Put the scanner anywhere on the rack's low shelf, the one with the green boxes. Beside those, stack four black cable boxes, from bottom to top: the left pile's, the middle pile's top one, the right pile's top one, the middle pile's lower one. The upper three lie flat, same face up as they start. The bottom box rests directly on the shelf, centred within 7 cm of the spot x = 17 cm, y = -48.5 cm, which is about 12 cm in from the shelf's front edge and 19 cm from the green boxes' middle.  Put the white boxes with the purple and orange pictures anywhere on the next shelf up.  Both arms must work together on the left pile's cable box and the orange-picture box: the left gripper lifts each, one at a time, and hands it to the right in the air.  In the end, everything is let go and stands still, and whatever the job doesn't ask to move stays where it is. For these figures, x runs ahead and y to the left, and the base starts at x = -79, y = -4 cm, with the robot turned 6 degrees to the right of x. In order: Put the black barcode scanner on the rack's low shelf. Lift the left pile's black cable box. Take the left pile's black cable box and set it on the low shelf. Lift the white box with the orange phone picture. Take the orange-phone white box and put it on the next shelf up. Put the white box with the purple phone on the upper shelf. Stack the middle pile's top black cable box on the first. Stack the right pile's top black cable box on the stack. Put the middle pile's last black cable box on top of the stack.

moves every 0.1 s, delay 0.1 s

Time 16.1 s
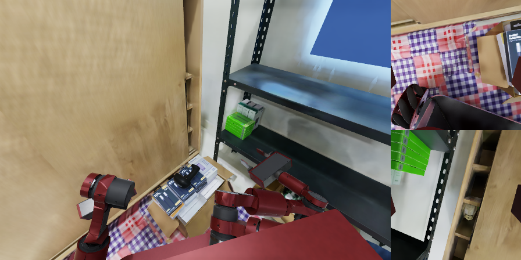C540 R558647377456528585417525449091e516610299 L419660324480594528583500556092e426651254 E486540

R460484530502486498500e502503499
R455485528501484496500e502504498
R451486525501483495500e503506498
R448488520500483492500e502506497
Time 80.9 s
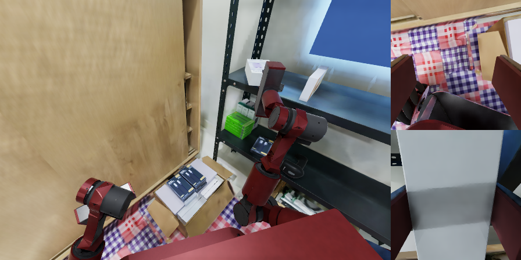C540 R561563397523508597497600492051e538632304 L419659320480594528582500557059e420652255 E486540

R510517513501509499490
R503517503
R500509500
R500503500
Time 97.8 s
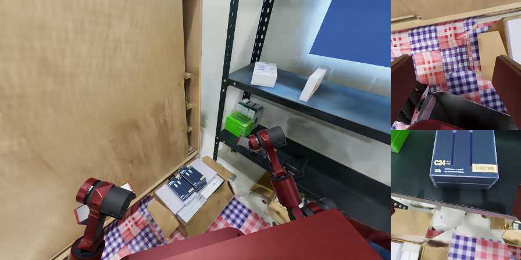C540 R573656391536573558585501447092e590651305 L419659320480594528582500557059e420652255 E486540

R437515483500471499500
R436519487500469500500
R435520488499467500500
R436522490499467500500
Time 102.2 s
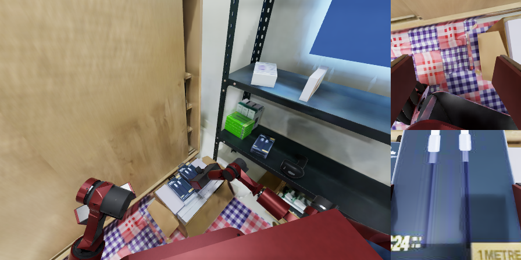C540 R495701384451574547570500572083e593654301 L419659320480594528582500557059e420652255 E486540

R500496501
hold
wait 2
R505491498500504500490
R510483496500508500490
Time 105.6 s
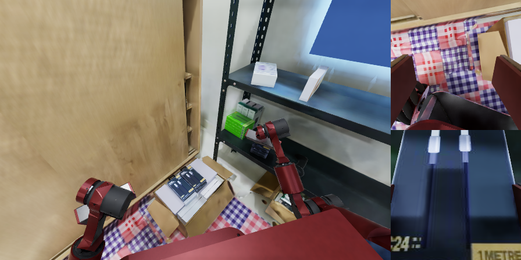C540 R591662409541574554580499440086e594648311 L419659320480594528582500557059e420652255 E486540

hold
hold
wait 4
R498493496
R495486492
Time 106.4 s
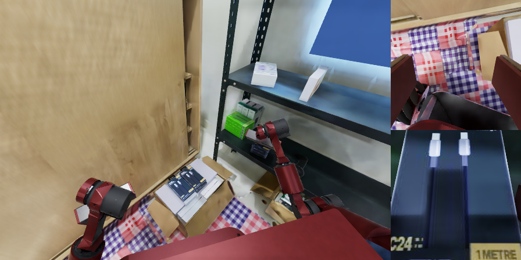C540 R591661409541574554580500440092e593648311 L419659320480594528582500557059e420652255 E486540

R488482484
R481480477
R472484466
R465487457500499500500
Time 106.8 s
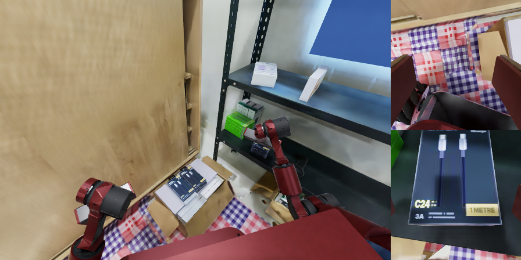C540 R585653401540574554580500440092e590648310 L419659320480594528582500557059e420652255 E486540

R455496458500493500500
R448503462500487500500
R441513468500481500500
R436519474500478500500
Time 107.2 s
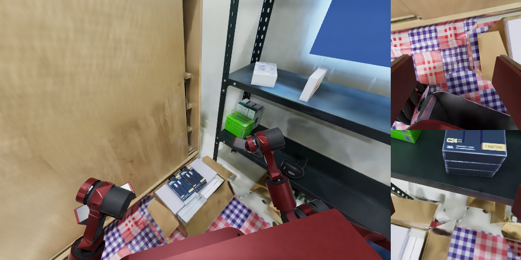C540 R565652385533573560587500451092e582652303 L419659320480594528582500557059e420652255 E486540

R435523475500476500500
R435522476500475500500
R435523475499476500500
R435523475500476500500
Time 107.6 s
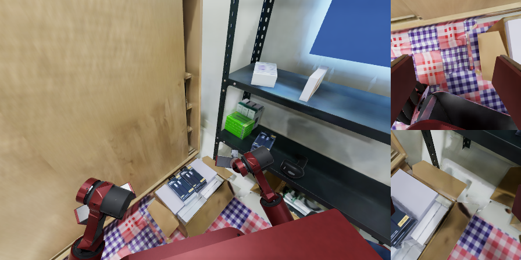C540 R538661375510573568599500485092e580657292 L419659320480594528582500557059e420652255 E486540

R435524477500475500500
R435525478500475500500
R436529483500475500500
R438533487500474500500
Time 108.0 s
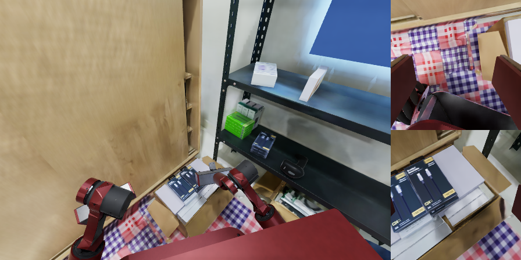C540 R510671366485573567598500522092e580659287 L419659320480594528582500557059e420652255 E486540

R442540496500474500500
R446545503500474500500
R453547508500477500500
R459547510500479500500
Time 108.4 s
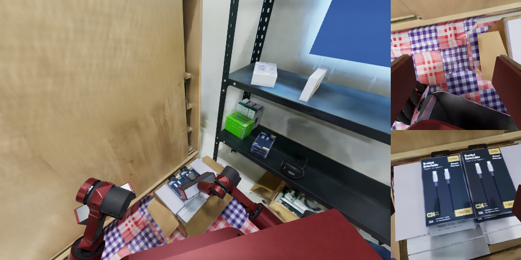C540 R485689365461573556582500558092e582658290 L419659320480594528582500557059e420652255 E486540

R477537506500488500500
R493528503499497500500
R498515501
R500504500
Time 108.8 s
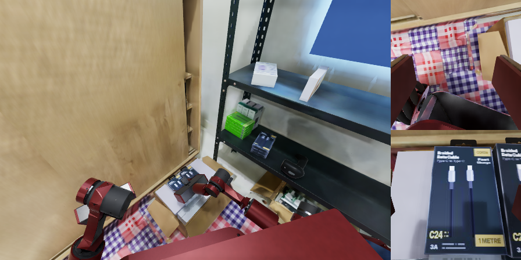C540 R477703367453573549573500569092e582656295 L419659320480594528582500557059e420652255 E486540

hold
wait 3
R499512500
R499524501
R500526500
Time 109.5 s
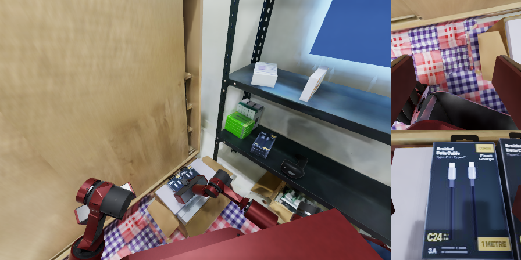C540 R476706368453573549572500569092e581656295 L419659320480594528582500557059e420652255 E486540

R500524500
R500513500
R500503500
R497501496
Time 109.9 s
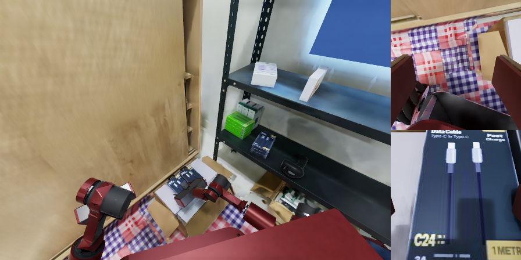C540 R476713368452572550572499570092e580657294 L419659320480594528582500557059e420652255 E486540

R494501493
R493502492
R493501492
R497491495
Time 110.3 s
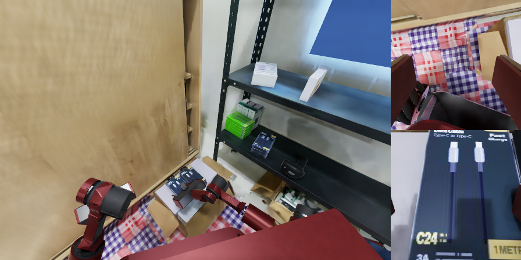C540 R474713366452572550572499570093e579657293 L420659320480594528582500557059e420652255 E486540

R500480498500502500500
R506480505500503500500
R511482511500504500500
R508497507500503500500
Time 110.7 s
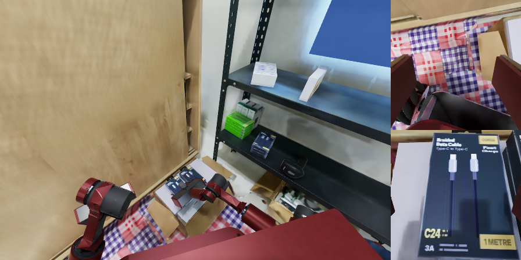C540 R475707366454573550574500567093e579657292 L419659320480594528582500557059e420652255 E486540

R502511502
R500509500
R500503500
hold
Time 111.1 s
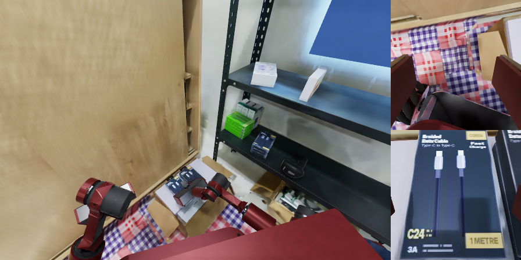C540 R476709367455573551575500566093e579657292 L419659320480594528582500557059e420652255 E486540

hold
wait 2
R500508501
R500517503500499500500
R500520502
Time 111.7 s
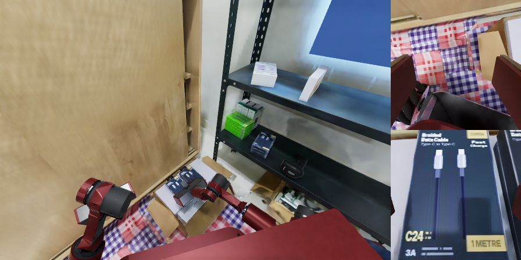C540 R476711368455573551575500566093e579657292 L419659320480594528582500557059e420652255 E486540

R500519500
R499511500
R499503500
hold
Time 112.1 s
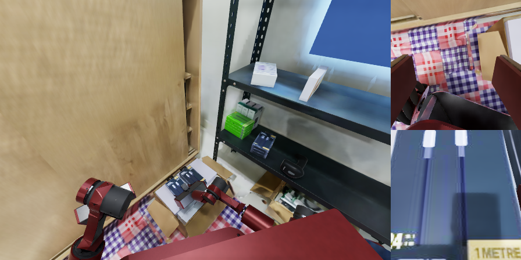C540 R477717368455573551575500566093e579657292 L419659320480594528582500557059e420652255 E486540

hold
hold
R500500500500500500493
R500500500500500500493
R500500500500500500487
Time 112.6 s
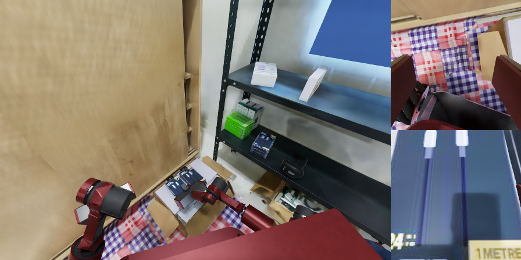C540 R476717368455573551575500566089e578657292 L419659320480594528582500557059e420652255 E486540

R500500500500500500493
R500500500500500500493
R500500500500500500493
hold
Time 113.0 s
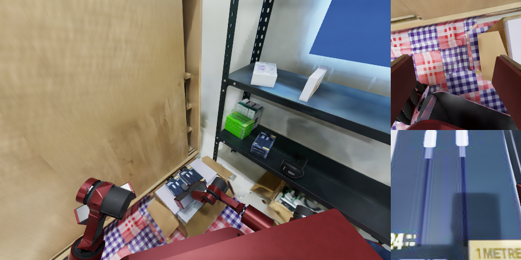C540 R476717368455573551575500566089e578657292 L419659320480594528582500557059e420652255 E486540

R500489500
R500478500
R500473500
R501474500
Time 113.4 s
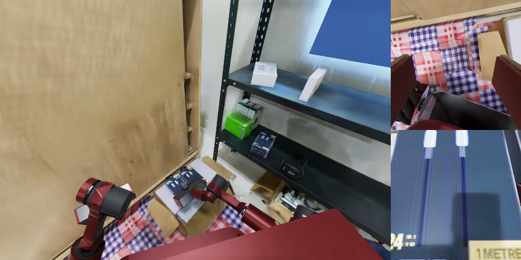C540 R476711367455573551575500566089e579657292 L419659320480594528582500557059e420652255 E486540

R500485500
R500496501
hold
hold
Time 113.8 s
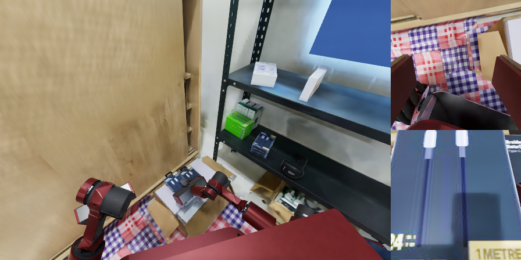C540 R476706367454573551575500567089e579657293 L419659320480594528582500557059e420652255 E486540

R506491501500503500490
R513482501500506500490
R524468503500511500490
R533457504500516500490
R538449504500518500490
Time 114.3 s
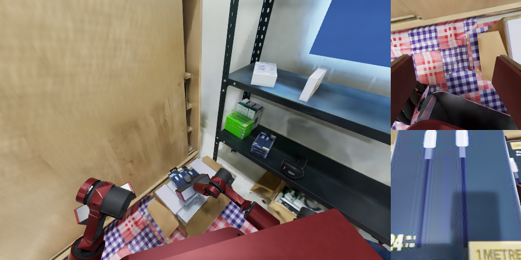C540 R481698368459573555580500559088e580657291 L419659320480594528582500557059e420652255 E486540

R541446504500519500490
R541445505500520500490
R541445505501520500490
R544447505501520500490
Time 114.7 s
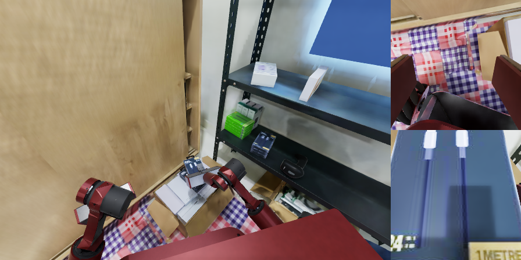C540 R501673370479574564595500531088e576657290 L419659320480594528582500557059e420652255 E486540

R546449507500521500490
R552456510500522500490
R556462511500522500490
R562473514500522500490
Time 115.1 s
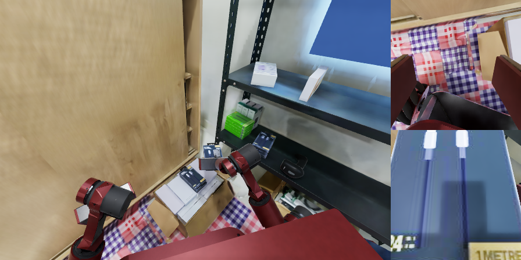C540 R522653373501574568600499500088e571654296 L419659320480594528582500557059e420652255 E486540

R565480516501522500490
R567490518501521500490
R567497519500520500490
R566501520500519500490
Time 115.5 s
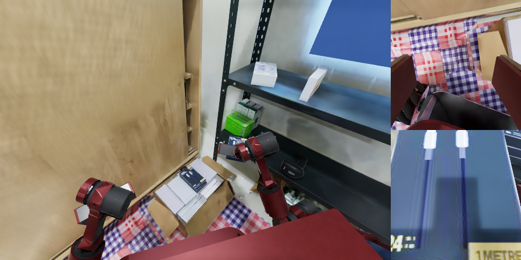C540 R549646380522573565595500469088e575651303 L419659320480594528582500557059e420652255 E486540

R564502521500518500490
R556505527500514500490
R549507532500512500490
R541508535500508500490
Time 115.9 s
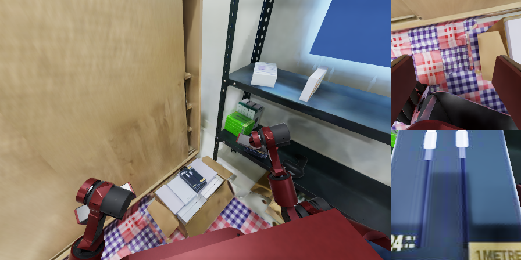C540 R574648390536573557585499447088e584649307 L419659320480594528582500557059e420652255 E486540

R535508538500505500490
R530510536500504500490
R526511534500503500490
R515514520
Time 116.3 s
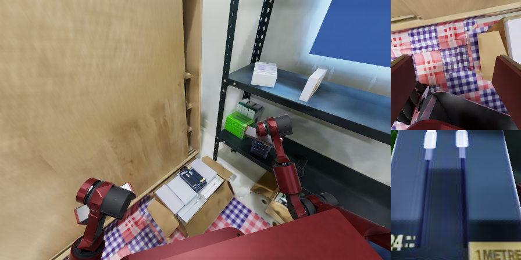C540 R587652403541574554581499441088e590647312 L419659320480594528582500557059e420652255 E486540

R506515507
R501510501
R500503500
hold
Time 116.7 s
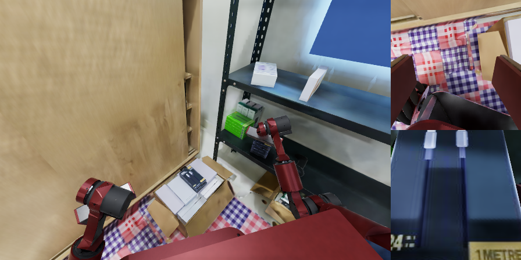C540 R592657409541574554580499440088e592647312 L419659320480594528582500557059e420652255 E486540

hold
R500500500501501500514
R500500500500501500505
hold
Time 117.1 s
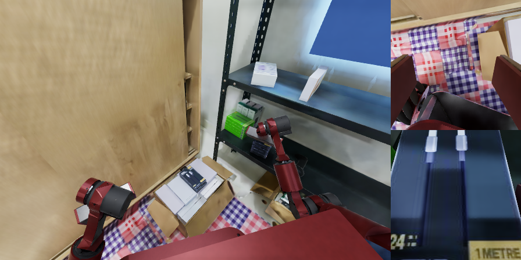C540 R591657409541573554579500439092e592647312 L419659320480594528582500557059e420652255 E486540

hold
hold
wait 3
R498494496
R495487493
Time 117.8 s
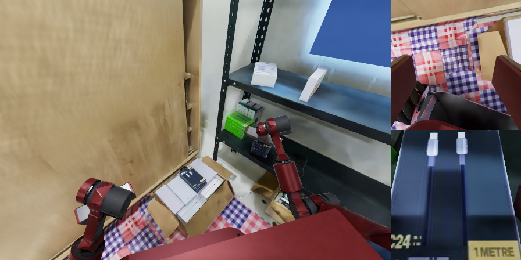C540 R591656409541574554579500439093e591647312 L419659320480594528582500557059e420652255 E486540

R489483487
R485482481
R477486469
R470489460
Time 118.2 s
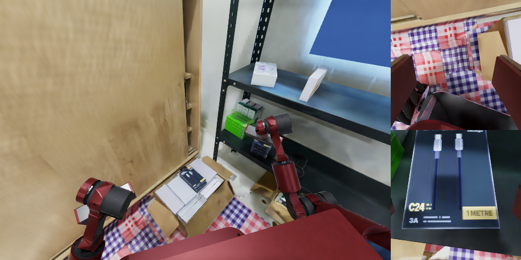C540 R586649402542573554579500439093e588646313 L419659320480594528582500557059e420652255 E486540

R467491458
R469491459
R476493468
R483495478
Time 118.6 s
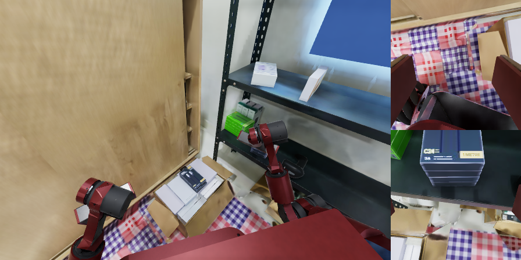C540 R573645385541573554579500439093e581648309 L419659320480594528582500557059e420652255 E486540

R492498489
R498500497
hold
hold
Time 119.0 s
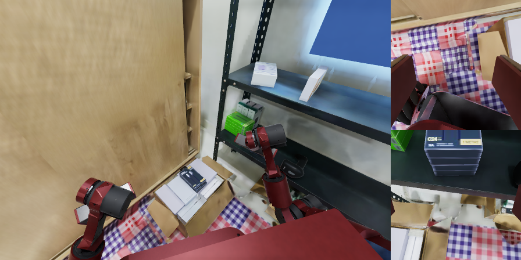C540 R570644381541573554580500439093e578649307 L419659320480594528582500557059e420652255 E486540

hold
hold
hold
hold
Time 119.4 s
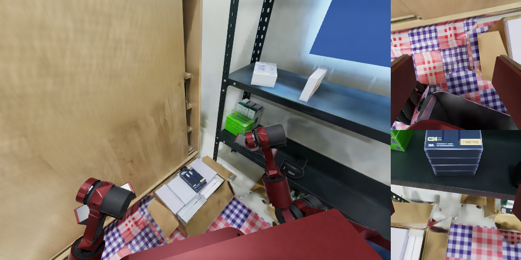C540 R570644381541573554580500439093e578649307 L419659320480594528582500557059e420652255 E486540

hold
hold
hold
hold
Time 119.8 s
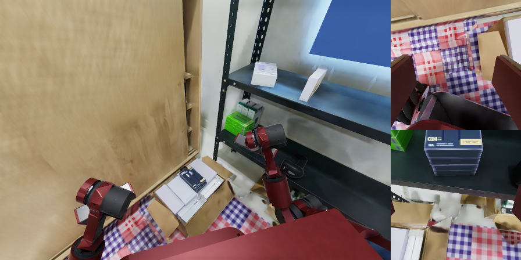C540 R570644381541573554580500439093e578649307 L419659320480594528582500557059e420652255 E486540

hold
hold
hold
hold
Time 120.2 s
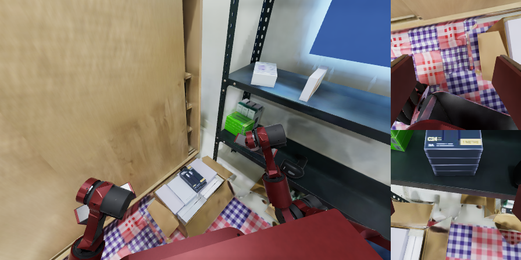C540 R570644381541573554580500439093e578649307 L419659320480594528582500557059e420652255 E486540

done
